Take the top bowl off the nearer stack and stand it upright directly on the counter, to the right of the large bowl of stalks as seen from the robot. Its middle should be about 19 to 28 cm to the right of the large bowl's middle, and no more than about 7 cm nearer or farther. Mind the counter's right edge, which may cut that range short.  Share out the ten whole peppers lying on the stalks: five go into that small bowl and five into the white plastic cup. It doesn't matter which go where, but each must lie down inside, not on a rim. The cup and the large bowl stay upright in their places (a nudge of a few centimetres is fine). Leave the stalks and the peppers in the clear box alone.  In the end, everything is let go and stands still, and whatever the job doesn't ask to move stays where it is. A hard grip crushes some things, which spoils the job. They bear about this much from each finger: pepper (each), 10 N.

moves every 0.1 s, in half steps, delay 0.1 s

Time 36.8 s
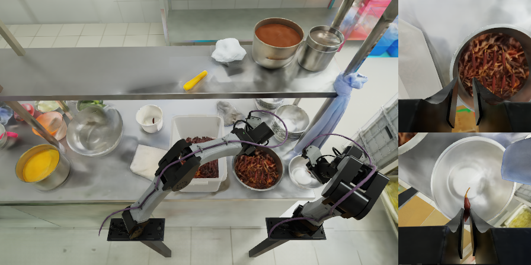C558 R616742352476585548576486563008 L551733372516582555595502470023

L518542492489504504500
L518534493491502502500
L515534495491502502500
L508538491491502504500
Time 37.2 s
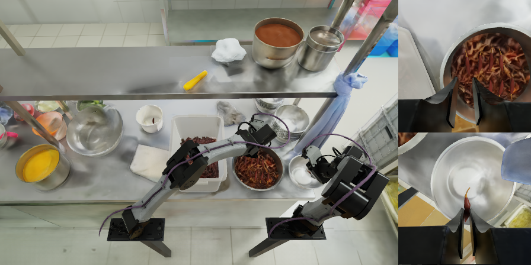C558 R616742352476585548576486563008 L554738373516583553595501469023

L504534491491502504500
L504528493491502504500
L504522493491502502500
L501520494493500503500
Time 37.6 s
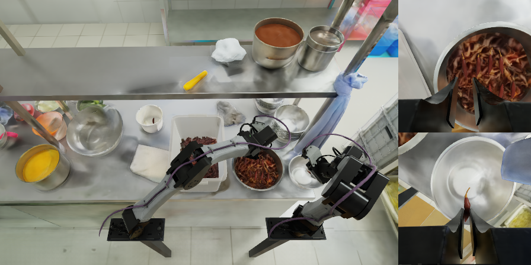C558 R616742352476585548576486563008 L556742374516585551595501468023

L497522493493500505500
L499522494493500505500
L495518493493500505500
L492514490493500505500
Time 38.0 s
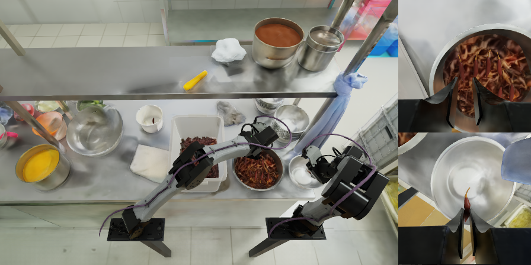C558 R616742352476585548576486563008 L557745374516585550595501468023

L492510490493500503500
L491508492495500503500
L493508492
L493508492
L493506492
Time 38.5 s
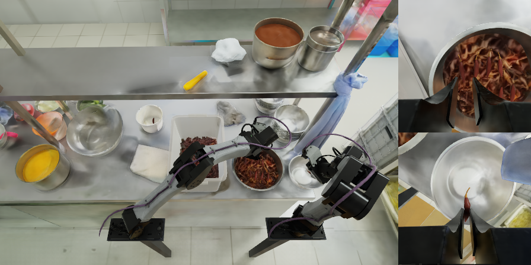C558 R616742352476585548576486563008 L557745374516586549595501468023

L495506493
L497504495
L498504498
hold
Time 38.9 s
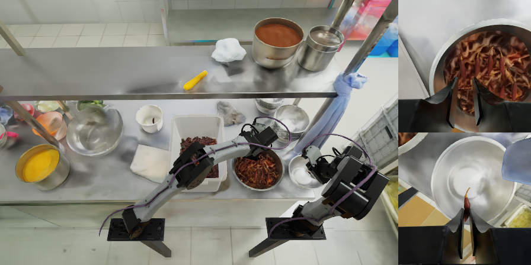C558 R616742352476585547576486564008 L556746373515586548595502468023

hold
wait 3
L501518506
L503538513501500496500
L502548511
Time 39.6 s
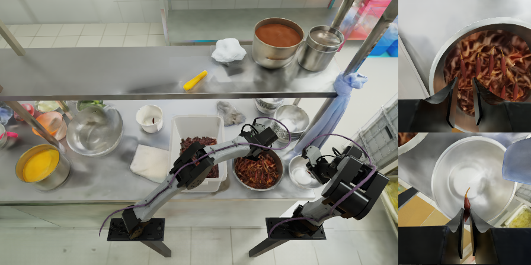C558 R616742352476585547576486564008 L556747373514587547595502468023

L501550506
L500546502
L504538501
L504536499502502498500
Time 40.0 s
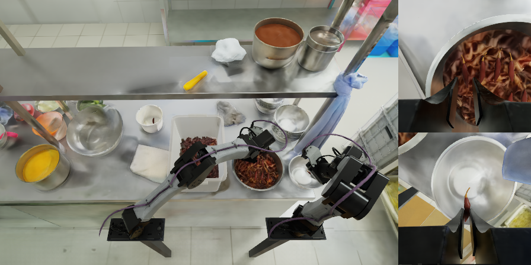C558 R616742352476585547576486564008 L555753373514587547595501468023

L501536496
L501530496
L501522496
L502514498
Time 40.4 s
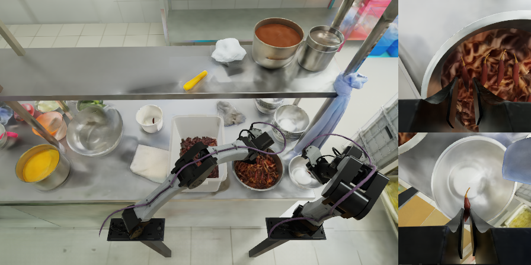C558 R616742352476585547576486564008 L555757373514587547595502468023

L502510498
L502512498
L501512496
L503508496
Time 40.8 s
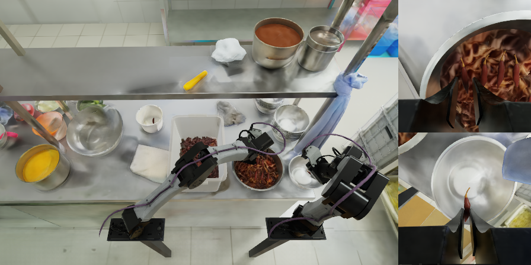C558 R616742352476585547576486564008 L555757373515587547595501468023

L500506498
L500502500500500500485
L500502500500500500485
L498502498500500502490
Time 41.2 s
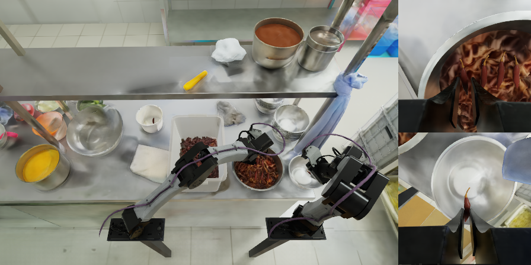C558 R616742352476585547576486564008 L556758374516586548595500468009

L495502497
L495480497
L493458496
L489414492
L488370491502500500500
L475330485506500499500
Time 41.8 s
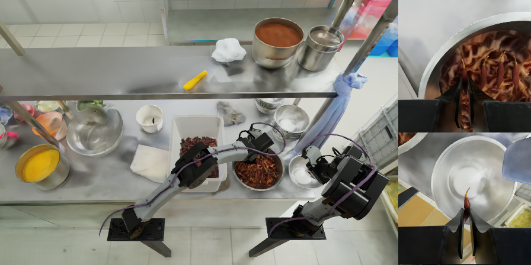C558 R616742352476585547576486564008 L554756373513588546595503468008

L486340491509500496500
L481328492514498491500
L461338480518496493500
L437342467521496498500
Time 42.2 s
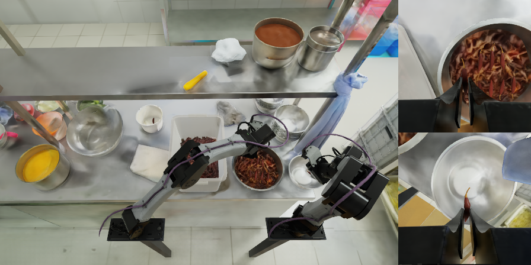C558 R616742352476585547576486564008 L552737372517585550595500469008

L452370476519496498500
L457360481524496493500
L449358479526494493500
L453388482521494496500
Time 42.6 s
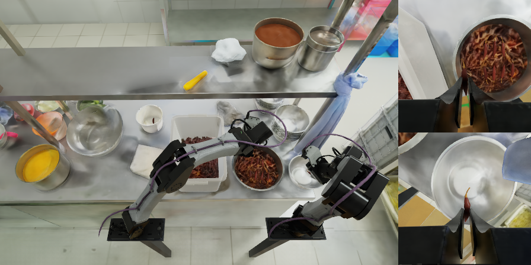C558 R616742352476585547576486564008 L543722366516582555595502469008

L477406495520496494500
L487436501513496495500
L487460501509496498500
L489462502509498498500
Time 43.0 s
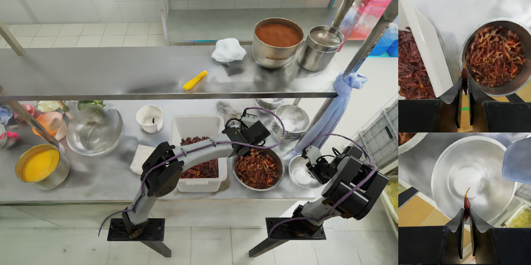C558 R616742352476585547576486564008 L541716365517579559595502470008

L493458503509498496500
L494458501509498496500
L498464500507498495500
L498478500
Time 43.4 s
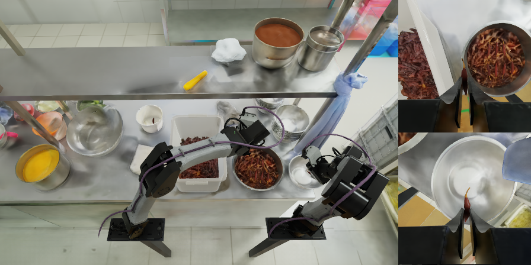C558 R616742352476585547576486564008 L541711366517577562596502471008

L498496500
L498506500
L498506500
L498506500
L500506500
L500506500
L500506500
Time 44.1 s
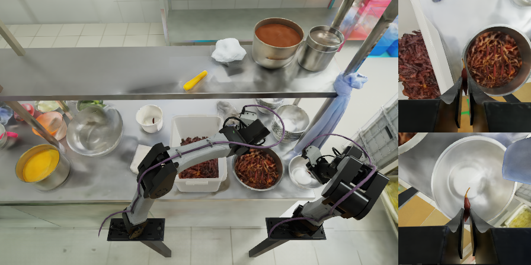C558 R616742352476585547576486564008 L541710366518576563596502471008

L500504500
L500504500
L500504500
L502504500
L502504500
L502504500
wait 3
R498518508502502498500 L473504503
R499536514505504497500 L446504505502498500500
R498558520508506493500 L422500504502496498500
R500572529510506492500 L419472516508496491500
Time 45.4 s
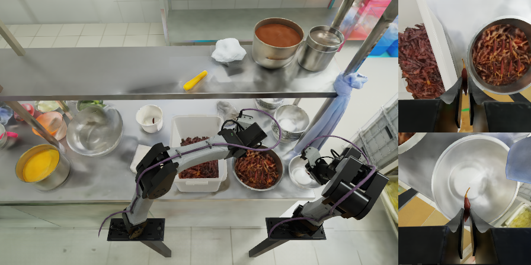C558 R615746352478585549577485562008 L532717363511579560596507472008

R503578533510506492500 L426454523513498484500
R512574541510506490500 L430456522516500483500
R516560542512506490500 L431466518513500486500
R516550540510504490500 L433472519513502486500
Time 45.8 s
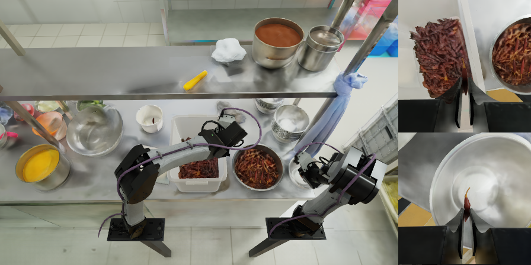C558 R613759354479584549578484561008 L517714365510577563597506477008

R514528530510504492500 L433474519513502488500
R512514523508502493500 L431474518513502488500
R507506514505502497507 L433472519513502486500
R502508509502500498507 L433474519513504486500
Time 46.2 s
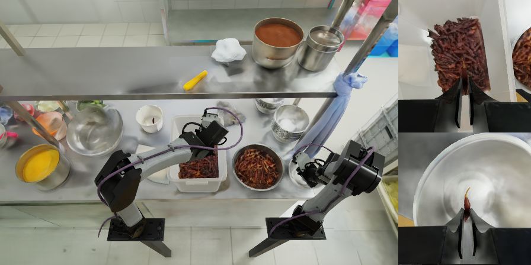C558 R615761357482583553578479559010 L503713367508575566598506481008

R499490496500500500505 L431476516513504488500
R499470485 L433476517513504488500
R497442477 L441478516512506490500
R496422473 L450478516512506490500
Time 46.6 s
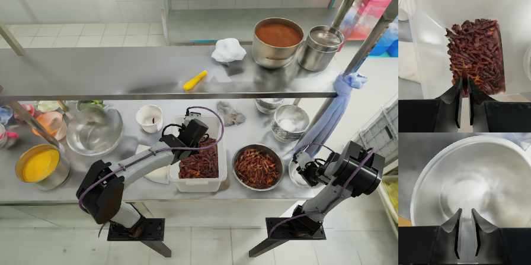C558 R616757358484582555578476558014 L488713368507573568599505484008

R493424466495500505500 L460480514512508490500
R468436469490504510500 L452482515512508490500
R447438479487510512500 L441482516512506490500
R430450494489518512500 L434484521514506491500
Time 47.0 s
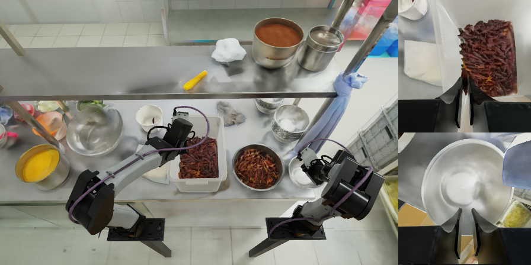C558 R614745355486582556579475556014 L477713369506573569599505486008

R422464502489526512500 L434486525516506491500
R422482502487534514509 L439494530516508491500
R423494496485540515509 L441498537516510493500
R427496497485546513506 L447502546516512493500
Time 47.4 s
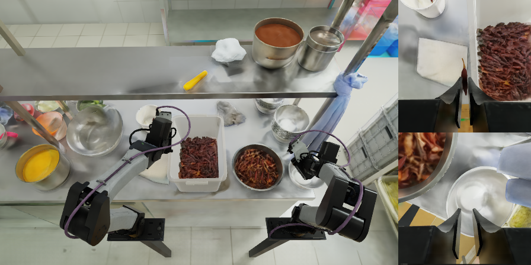C558 R600739358486582555583480551023 L462715372503572570600504492008

R431494500487548512500 L453504551518512493500
R436494503488552510500 L459512559518514493500
R440492506490556510500 L463526562516514493500
R449492510492558509500 L470534567513514495500
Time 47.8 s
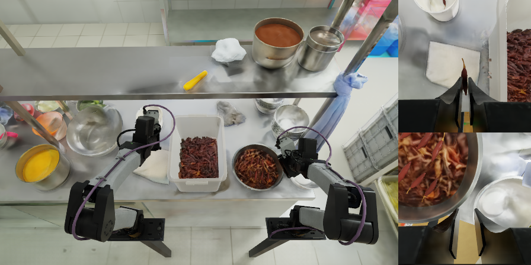C558 R586739358489585552592489538023 L451720378503571571600503493008

R458492514494560509500 L475534572515514495500
R470498514494560507500 L481532580517514495500
R478504510494560507500 L480526586519512496500
R484504509494556507500 L482518594519510496500
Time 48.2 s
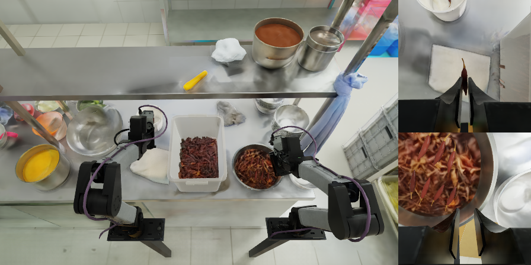C558 R579740359497587549599495516023 L445732384503573568600502493008

R488502510497552505500 L482506605521510496500
R489500512497544505500 L484492617523508497500
R492500511497538504500 L481490619521506498500
R492500511498532502500 L482492617517504497500
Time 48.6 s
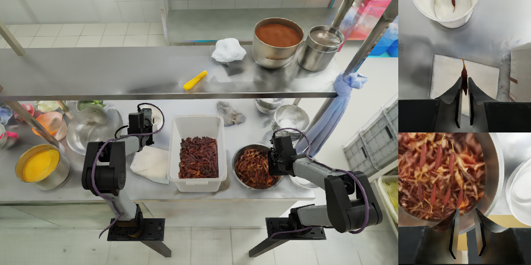C558 R577742359503589546600499496023 L441738396503574568600501494008

R492500509498530502500 L482494615513504499500
R492500509498526502500 L483492613511502498500
R496500509498524500500 L484492607507502497500
R496498509498520500500 L485498593500500498500
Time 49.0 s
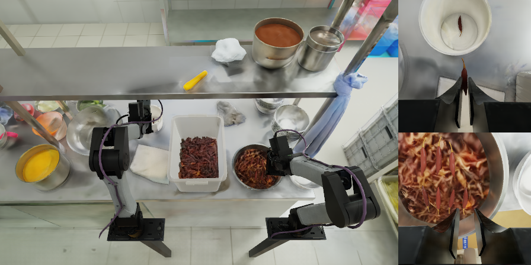C558 R576743359506589544599502484023 L438739413502571570600502496008

R498496510498516498500 L489500561
R502494509501512496500 L490504547496500497500
R502494509501508496500 L490506539495500497500
R504494509499504496500 L489506545
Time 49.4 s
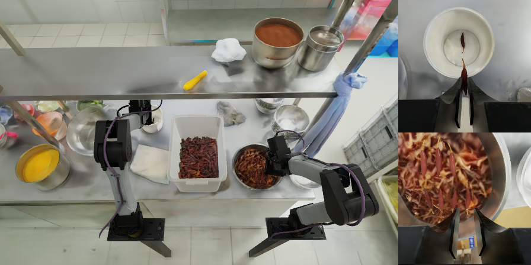C558 R575744359507590544598503478023 L436740422501573569600502496008

R505494507 L488504538496498499500
R505494507 L490504531
R505496507 L492502527
R504498503 L493504525
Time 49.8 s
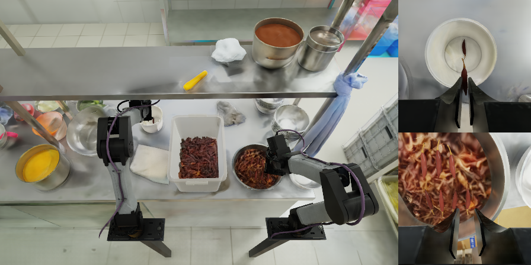C558 R576743360508589544597502478023 L436740427501574567600501497008

L491504525498498498500
L490504527
L490502527
L490500520
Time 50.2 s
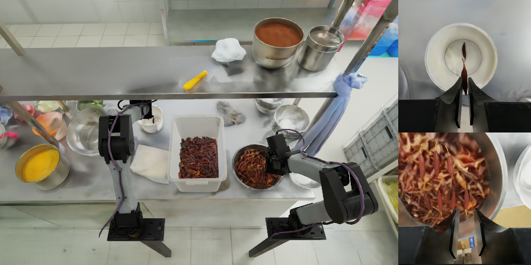C558 R576743359510590543597501477023 L436741430501575566600501497008

L491500514
L492500511
L491498512
L491498512
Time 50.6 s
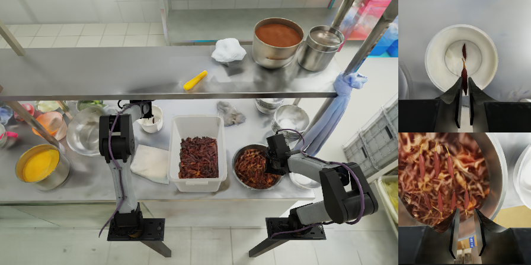C558 R576743360510590543597501477023 L435741430501576566600501497008

L494498511
L496498507
L503498507
L503498505
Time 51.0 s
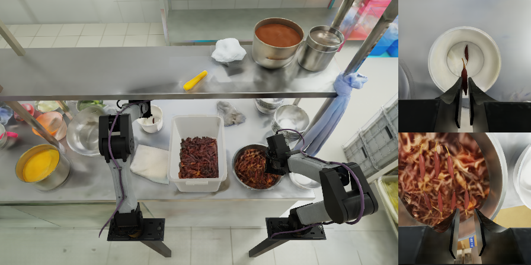C558 R576743360510590543597501477023 L434741431500575566600501498008

L503498505
L501498504
L501498504
L501496504
L501496504
L501496504
L501498504
L501496504
L502498502
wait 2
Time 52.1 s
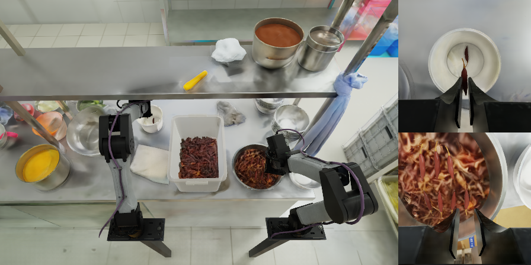C558 R576743360510590543597501477023 L434741432500575567600501498008

hold
hold
R498520508504500501500 L501510504492500500500
R497540514506500501500 L500520510486500499500
R498548508506500501500 L497538516476500499500
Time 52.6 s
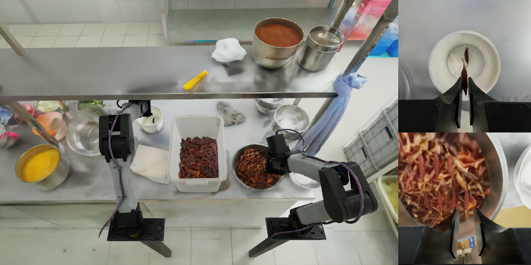C558 R576745361510590543597501477023 L434740435500574567600501498008

R500548498 L496560507464500499500
R501538496 L496578497459500500500
R500532500 L497590487457500499500
R500530492504500501500 L499594475463500501500
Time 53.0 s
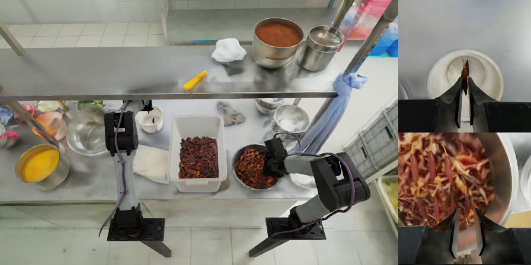C558 R576751360509590543597501477023 L433747443501580560600500498008

R500532482500500500500 L499592477469500500500
R502524480 L499580475477500501500
R503516484 L499564484484500501500
R504508491 L500540482487500501500
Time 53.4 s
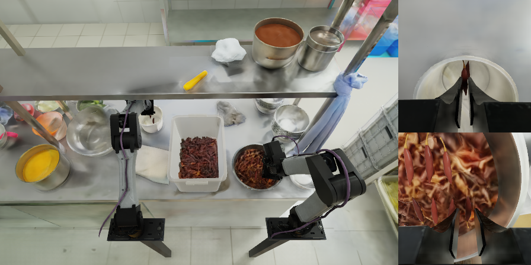C558 R575754359509590543598500478023 L433760443501585553600500498008

R504508493 L499520485489500502500
R504508491 L499508484491500502506
R504508491 L499506484491500502506
R504508491 L500512480489500502505
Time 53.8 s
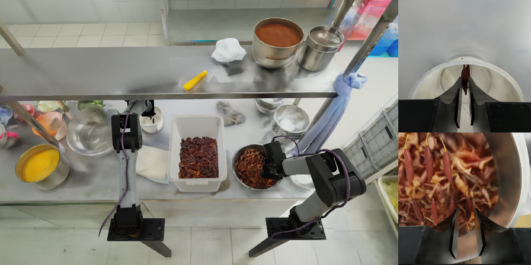C558 R575755358509590543598501478023 L433761443501585553600500498013

R503504495 L500512480489500502500
R503502495 L500510482492500500500
R503502495 L499508485494500501500
R503502496 L498484489500500500500
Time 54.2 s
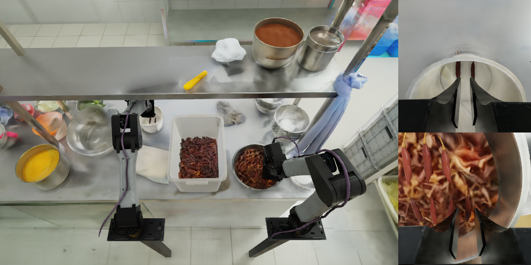C558 R575755358509589544597501478023 L433761442501586551600499498014

R503502496 L500464490506500501500
R503502495498500498485 L500434488514500501500
R503502495498500498485 L500392498526500501500
R501502494498500500490 L497348524540500502500
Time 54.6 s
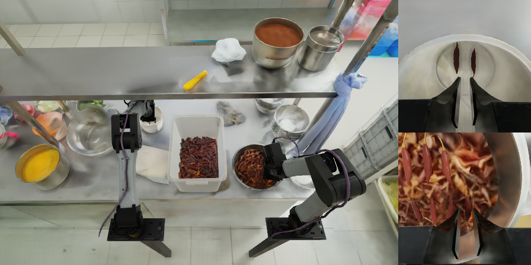C558 R575755358509589544597501477009 L434764434502589545600499498014

R501502494 L497354544542500503500
R501500494 L501366527540502502500
R501500496 L505388495535502501500
R501500496 L506414481527502499500
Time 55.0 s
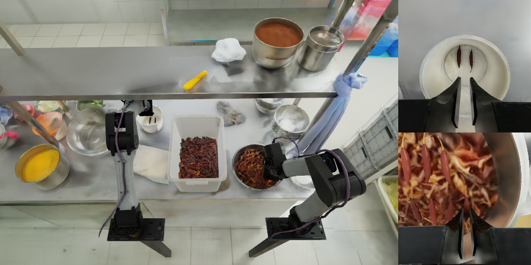C558 R576755358510589544597501477008 L434750434501583556600500498014

R501470494 L509414475529502500500
R500440492 L512414472531504500500
R499414496 L516420452529504500500
R505400505504492499500 L518418453529504500500
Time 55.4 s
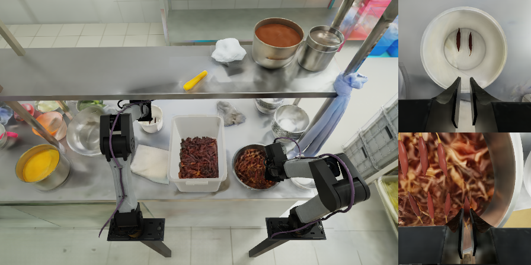C558 R576750356510590543597500477008 L434746423501581558600500498014

R511396508504486499500 L520420455531504500500
R520400500503480496500 L524422454531506500500
R531432500501470494500 L531424451529506500500
R535462501503462495500 L533424452527508499500
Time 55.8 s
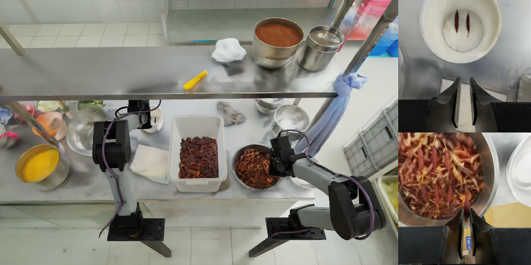C558 R579736356509588547598499482008 L437741410501579561600500497014

R536486503504456493500 L533422452527506499500
R533494507507452495500 L533422450527506499500
R532498511509448496500 L533424448525506499509
R530494521515446497500 L535424448525506499509
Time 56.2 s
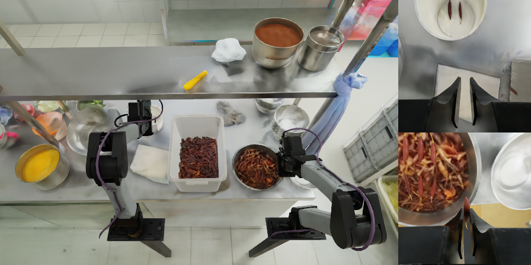C558 R587738353506590544600495497008 L441734399504576565600501493017

R532490531519446496500 L535424448523504499506
R535488536523444497500 L536426444521504498500
R543490538526444495500 L538428445519502498500
R548492534526444495500 L538436436513502499500
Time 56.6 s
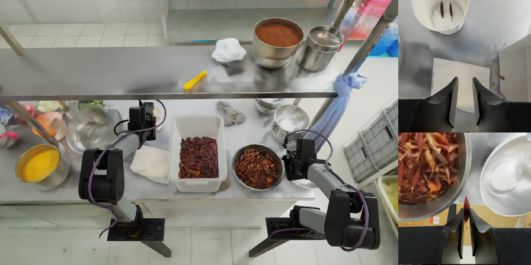C558 R594740352499589545599493515008 L447724390507570571599501489023

R554496534526442495500 L542444435508502500500
R559498533524442495500 L545452432
R553500531522444494500 L552460435504500499500
R546494534524448493500 L558468437
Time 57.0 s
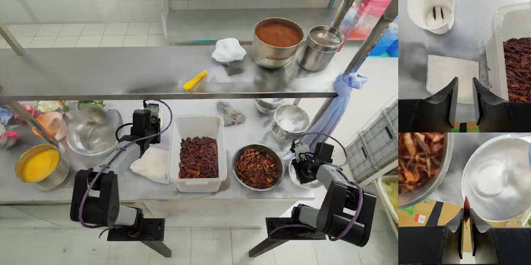C558 R604743350492589546595493531008 L456716382510568573599501485023

R542486542526452493500 L555474442502498500500
R539480547528458494500 L559478451500496500500
R539478549528464494500 L560480457500496500500
R535476548526468493500 L562476466
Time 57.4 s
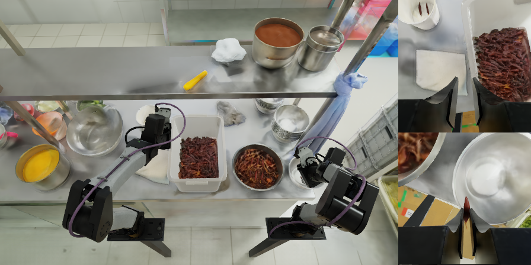C558 R608745349485587546589491545008 L468714373513570570598502480023

R531476545524472493500 L567468481504494499500
R530476543522476494500 L573464495507494497500
R526478540522478494500 L572474499505492497500
R527480538519480496500 L572484497502492498500
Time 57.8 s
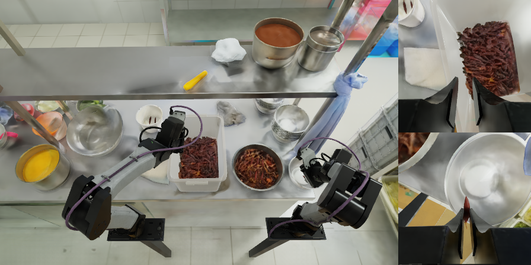C558 R612745349483586548585488552008 L482712370515571569597502477023

R525480536519482498500 L574484497502492498500
R525480536517484497500 L573482501503494496500
R519478535517486497500 L575480501503494496500
R513478533517488497500 L576482499503494496500
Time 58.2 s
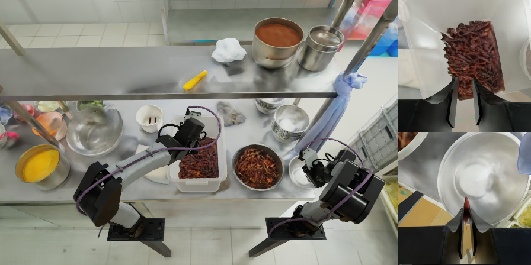C558 R614746350481586548582486556008 L495712369515573567597502475023

R512478531516490499500 L576484499502496498500
R510478531515492499500 L576486497
R510478531515492499500 L576486497500496498500
R510478531514492501500 L576486497
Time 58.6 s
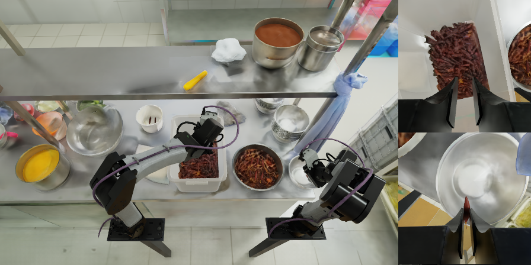C558 R615745350481585549581485557008 L510712368516574565596502473023

R509482526512494500500 L576486497500496498500
R503490517508496502500 L577488495500496500500
R499496506 L575490495500498500500
L575498495500498500500
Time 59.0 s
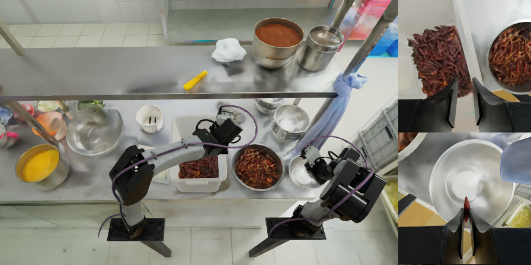C558 R615743353479582553579482558008 L525712367518575563596501471023

L572504497498498502500
L572508499498498502500
L567522504500500502500
L562534505500502502500
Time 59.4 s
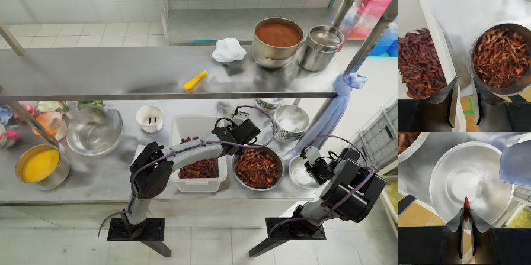C558 R615743354479582553579482559008 L538714367519577561595501469023

L558540508500502502500
L556548514498504502500
L554552515
L552554515498506500500
